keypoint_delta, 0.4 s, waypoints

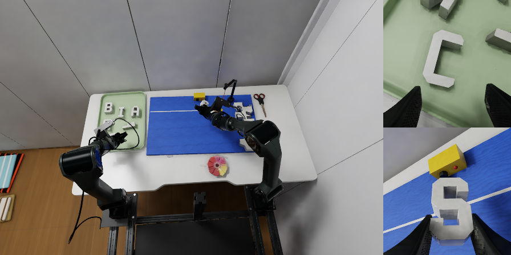R 71 953 625, -26 63 73, 86 50 -12, 37. L -388 990 454, -16 85 50, 82 -16 55, 59. Camera 1057, 0 88 47, 100 0 0

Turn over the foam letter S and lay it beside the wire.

R514530503553513510527470522 L490507488499490513473468540
